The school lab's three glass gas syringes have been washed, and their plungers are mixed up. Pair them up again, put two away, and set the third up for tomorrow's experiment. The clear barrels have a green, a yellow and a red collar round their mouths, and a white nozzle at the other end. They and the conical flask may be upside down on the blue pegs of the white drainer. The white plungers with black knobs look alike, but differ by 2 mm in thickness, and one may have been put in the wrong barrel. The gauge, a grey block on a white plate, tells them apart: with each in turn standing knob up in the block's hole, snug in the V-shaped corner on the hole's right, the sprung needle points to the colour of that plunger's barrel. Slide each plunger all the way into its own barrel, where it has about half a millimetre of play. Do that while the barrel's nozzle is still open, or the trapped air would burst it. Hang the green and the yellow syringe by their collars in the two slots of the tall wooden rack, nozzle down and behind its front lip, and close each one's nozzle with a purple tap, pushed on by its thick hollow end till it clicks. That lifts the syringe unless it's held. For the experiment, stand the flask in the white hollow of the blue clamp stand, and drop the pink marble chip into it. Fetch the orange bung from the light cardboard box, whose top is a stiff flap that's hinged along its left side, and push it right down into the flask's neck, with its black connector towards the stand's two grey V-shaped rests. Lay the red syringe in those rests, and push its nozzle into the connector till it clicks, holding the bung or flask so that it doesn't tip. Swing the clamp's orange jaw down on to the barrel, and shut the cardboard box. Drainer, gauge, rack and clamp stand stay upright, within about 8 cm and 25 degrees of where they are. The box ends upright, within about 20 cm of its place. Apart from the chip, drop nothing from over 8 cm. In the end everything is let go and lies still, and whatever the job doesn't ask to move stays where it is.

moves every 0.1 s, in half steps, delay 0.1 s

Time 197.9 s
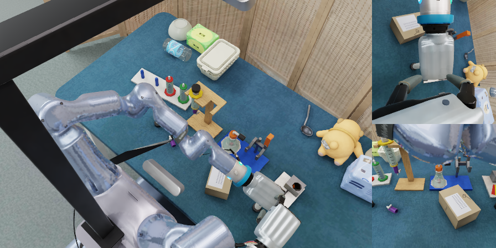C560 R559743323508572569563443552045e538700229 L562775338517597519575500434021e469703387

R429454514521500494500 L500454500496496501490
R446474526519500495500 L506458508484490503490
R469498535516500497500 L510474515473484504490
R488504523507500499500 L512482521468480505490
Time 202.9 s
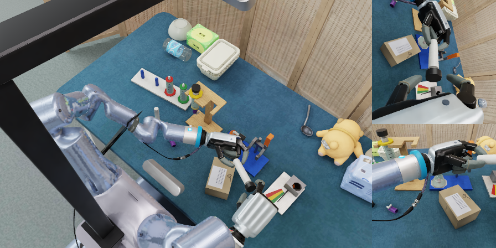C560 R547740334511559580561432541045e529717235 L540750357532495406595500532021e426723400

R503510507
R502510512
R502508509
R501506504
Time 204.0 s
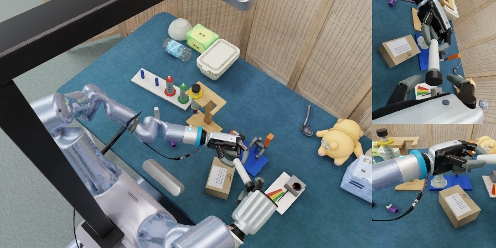C560 R547742336511559580561432541045e529718237 L540750357533495406595500533021e426723400

R500500500500500500460
R500500500500500500477
R500500500500500500477
R500500500500500500477
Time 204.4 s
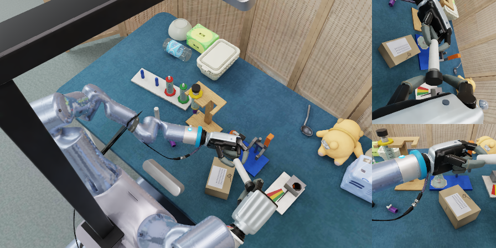C560 R547742336511559580561432541029e529718237 L540750357533495406595500533021e426723400

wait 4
L500500500500500500528
L500500500500500500528
L500500500500500500516
L500502500500500500506
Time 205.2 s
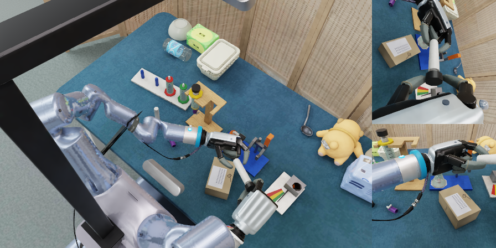C560 R547742336511559580561432541029e529718237 L540749357533495406595500533034e426723400

hold
hold
hold
L490502526
L480504555
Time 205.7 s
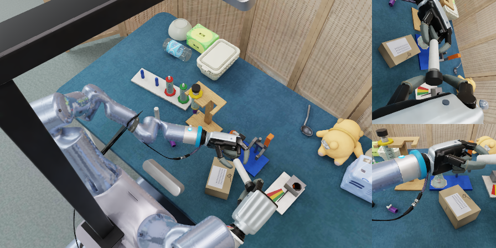C560 R547742336511559580561432541029e529718237 L540749357532494406595501533036e426723400

L486506547
R507504484495498497490 L478508536514496499500
R515508470488494494490 L462510539519492498500
R518516481481492492490 L445516547520488499500
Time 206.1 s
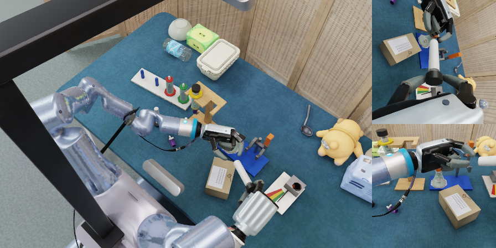C560 R548743335511560580560432543029e529718236 L536750364533497406594499533036e424719404

R517524499478492489490 L436518536522486498500
R516524507480492491490 L439516529520486499500
R522524511480492491490 L439514529517486499500
R523526515480492491490 L436514532517488499500
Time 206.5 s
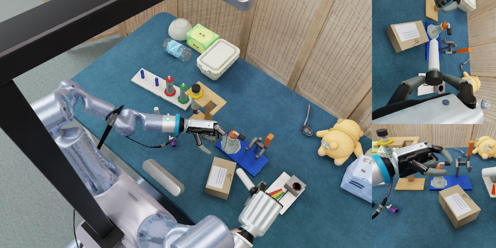C560 R551748334511571570552436557029e535711235 L523754372542513410590491542036e407720401

R524526517481492489490 L431516530517488499500
R514514511489496493490 L458510518510492500500e452502472
R518514513487496493490 L459506520510490500500e452502469
R525520518482492491490 L446506526516488500500
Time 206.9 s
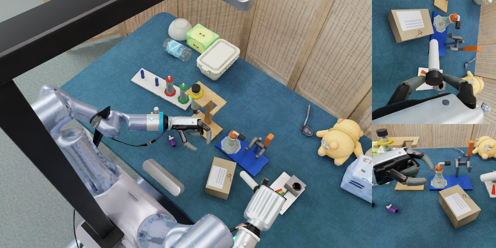C560 R555751336513577562546440565029e540709237 L513756376548520415588486546036e396720397

R530520522481492489490 L434510533516486500500
R519514511487496493490 L459508520511492501500
R520510512488494494490 L459504520510490502500
R529512517482492491490 L444504530514488501500
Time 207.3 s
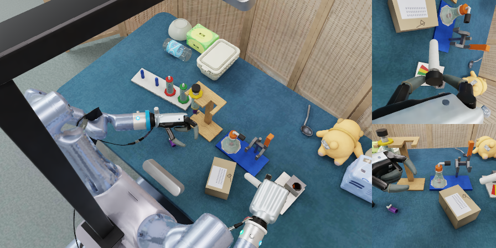C560 R559755340515583554540445574029e545706239 L503757381555528421584481551036e386718392

R536510519480492488490 L433508538515484503500
R522506511489496493490 L461504521510490502500e466490468
R524502511489496493490 L462500523510490502500e467490465
R534504514484494490490 L449498536517486505500
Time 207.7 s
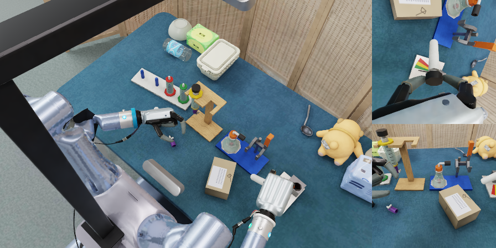C560 R565758343519588544532452582029e551701243 L492758387561536429579477557036e377714385

R541500519480492488490 L437500543518482506500
R542498517479492486490 L438496545518482506500
R547492516480492488490 L441496545518482506500
R545492515483492488490 L446494544516482507500
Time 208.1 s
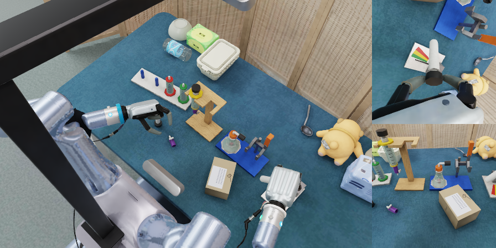C560 R574758347525591532524462590029e557694247 L481758395567546442573473563036e369710377

R548490515480492485490 L447494543518480509500e471478449
R551490515477492485490 L444492545518480509500e475480443
R547486514482494487490 L450496540515482509500
R547488514480494485490 L453494541514482511500
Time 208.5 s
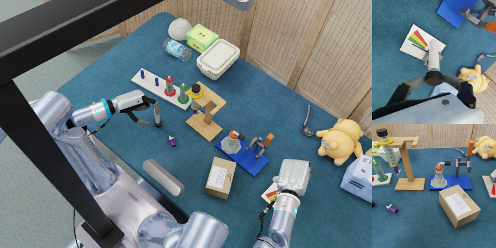C560 R583757350532593520515474595029e563685253 L470756404571556458565468569036e364705367

R550490514477492485490 L448492544516480513500
R543488512483494485490 L456494538513484510500
R539494510482494484490 L456494538514484511500
R536502509477492485490 L450492546518480516500
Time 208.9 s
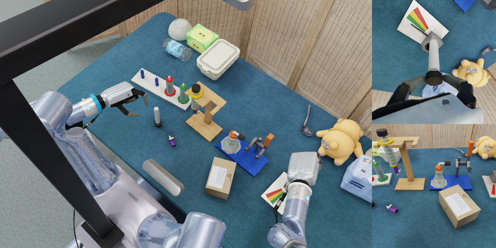C560 R592755353541591509508486599029e566677259 L461754412571566474559465573036e361702359

R529500507483494488490 L459494536512484511500
R517516502488496492490 L462494536512484511500
R510536500488498492490 L454492545518478516500e509508444
R503532500492498496490 L467492532513484510500e509510454
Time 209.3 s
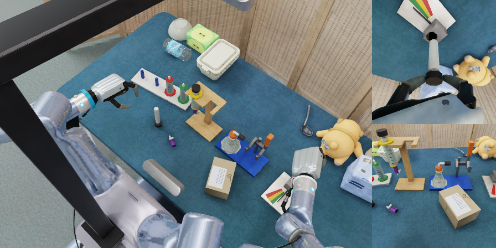C560 R597757354549587501503497600029e567674264 L452753420566575491553462576036e361701352

R498514501 L470496527510486510500
L467494529513486513500
L467494529513486513500
L481498518508492507500
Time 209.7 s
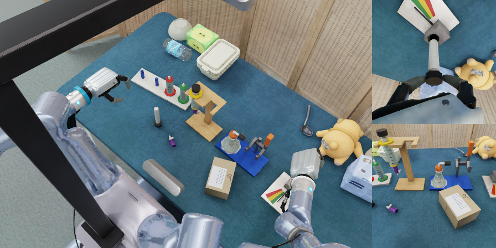C560 R597760354550587499502499600029e568675265 L445752427560580505549459577036e363702344

L484498515507492505500
L481498515508492507500
L483498514507492505500
L487498513505494506500
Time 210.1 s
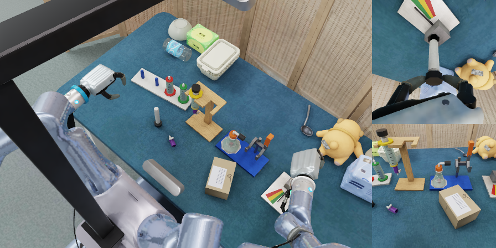C560 R597760354550587499502499600029e568675265 L442751430556582513546457578036e364704340

L489498512504496505500
L489498509504496505500
L488500510505496506500
L489500509505496503500
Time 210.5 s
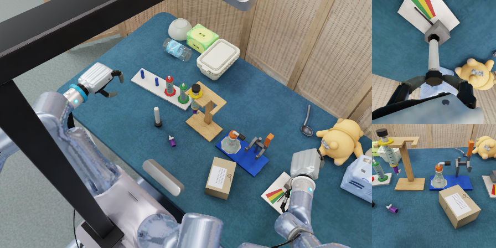C560 R597760354550587499502500600029e568675265 L440751432552584517545456578036e365705339

L492500506
L495500504
L497498503e507506492
Le507506492
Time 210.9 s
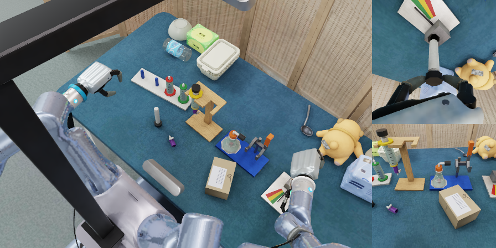C560 R597760354550587499502500600029e568675265 L439751433552583519544455578036e366706338

L497502503
hold
hold
hold
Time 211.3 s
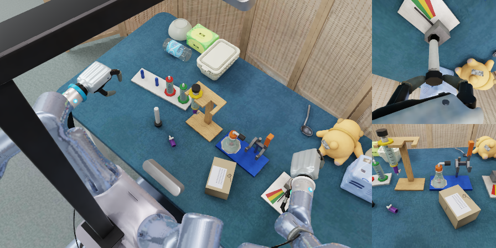C560 R597760354550587499502500600029e568675265 L438751433551584519545455577036e367706337

hold
hold
R498508501500500503490
R497518503501500507490
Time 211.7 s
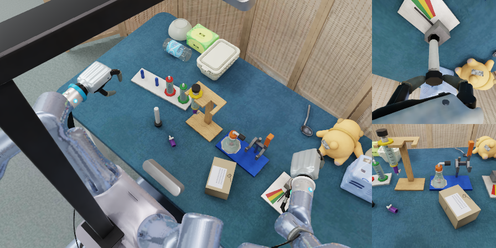C560 R597760354549587499503500600029e568676265 L439751433551584519545455577036e367706337

R498524501
R500522500
R498524501
R500524500
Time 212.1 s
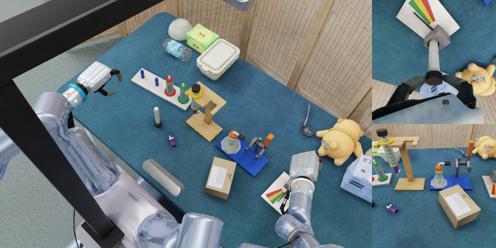C560 R597765354547588499502499600029e568679266 L439751433551584519545455577036e367706337

R500520500
R500516500
R500512500
R500510500
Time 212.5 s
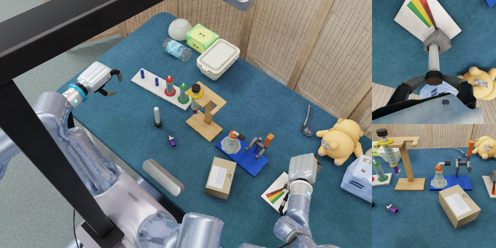C560 R597769354547588499502499600029e568683266 L439751433551584519545455577036e367706337

R500512500
R500514500
R500510500
hold
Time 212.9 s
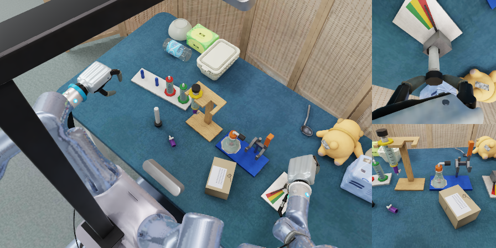C560 R597771354547588499502499600029e568685267 L439751433551584519545455577036e367706337

hold
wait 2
R499500498500500500523
R499500498500500500523
R499500498500500500514
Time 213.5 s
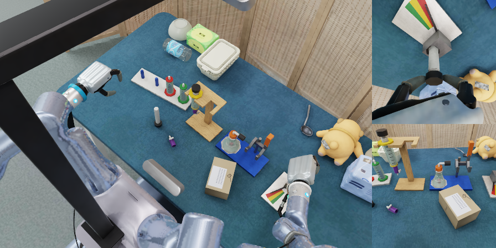C560 R597771354547588500502499600033e567685267 L439751433551584519545455577036e367706337

R498498501500500500505
hold
hold
hold
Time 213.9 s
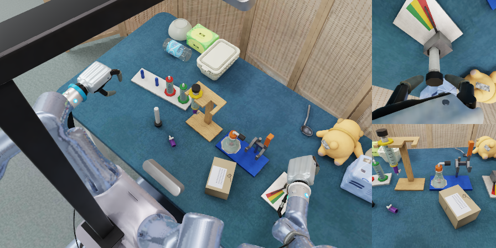C560 R597771354547588499503499600039e567685267 L439751433551584519545455577036e367707338

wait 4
L521508519495506507512
L541516539490512510512
L551512541492516509507
L552510543490516510500
L552508545490518513500
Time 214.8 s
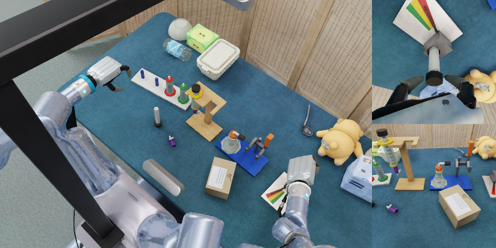C560 R597771354547588499502499600039e568685267 L445753439548587512552461576044e365709348

L551506544492516512500
L551506544492514512500
L555504543492516512500
L554502541492516512500
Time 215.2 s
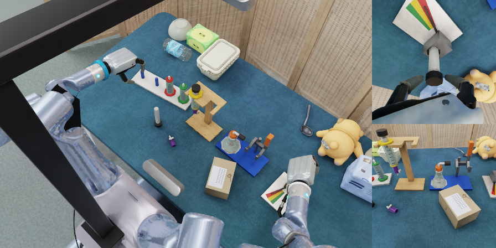C560 R597771354547588499502499600039e568685267 L457755449540592499564473572044e366708372

L554502541493514513500
L558506540493512516500
L556504537493512513500
L552508533493510513500
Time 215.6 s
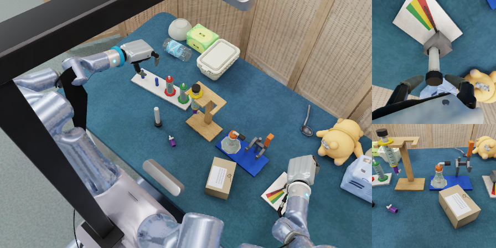C560 R597771354547588499502499600039e568685267 L468756458531594489572484568044e373701393

L547512529493508513500
L543510522494508512500
L534508519496506511500
L522504511497504505500
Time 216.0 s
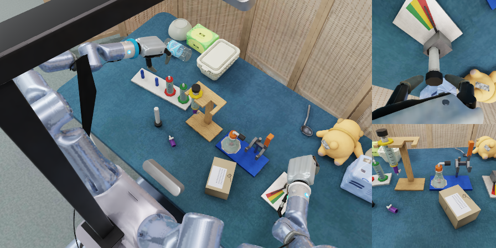C560 R597771354547588499502499600039e568685267 L477759463522596483576494565044e383693407

L513508503500504503500
L508516501500502503500
L510516500498502504500
L510514497e516494510
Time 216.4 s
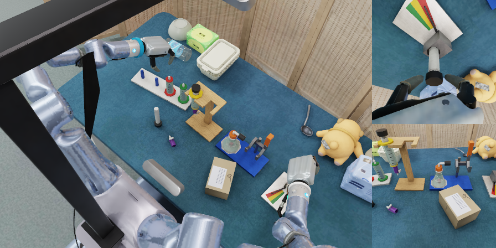C560 R597771354547588499502499600039e568685267 L479762464519596481577497564044e387691410

L509510498
L504512502504504505500
L506512498498504504500e515494509
L509510498
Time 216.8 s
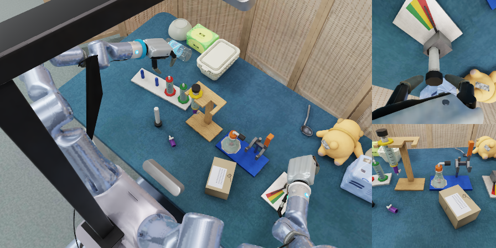C560 R597771354547588499502499600039e568685267 L480764464517597480578499563044e390691412

L506502501
hold
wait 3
L505522493
L507540489
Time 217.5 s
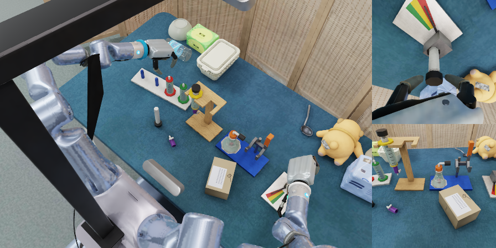C560 R597771354547588499502499600039e568685267 L481766464516597480578500562044e391691412

L505534491
L503524495
L503522497
L503524497
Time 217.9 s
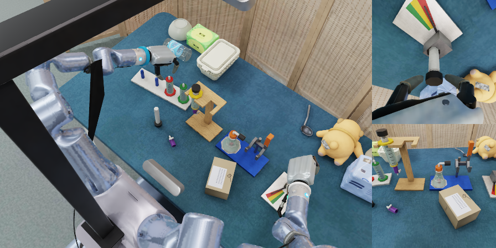C560 R597771354547588499502499600039e568685267 L482772462516597479578500562044e393697411

L503518497
L503514497
L502506499
L500506500
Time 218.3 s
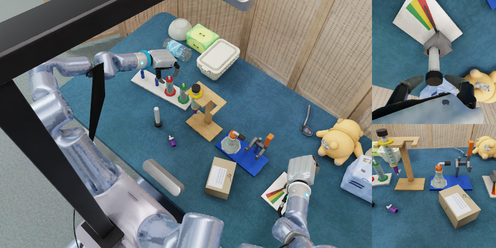C560 R597771354547588499502499600039e568685267 L483776462516596479578500562044e394701410

L500510500
L502514499
L502512499
L500504500
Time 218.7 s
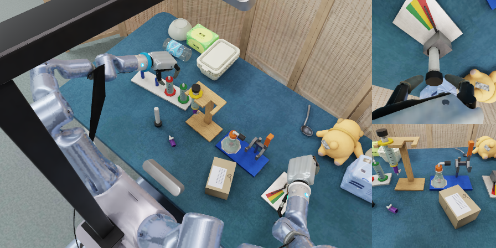C560 R597771354547588499502499600039e568685267 L483778461516597479578500562044e394702409

hold
hold
hold
R500500500500500500460 L500498503502500499460
R500500500500500500460 L500500503502500499460
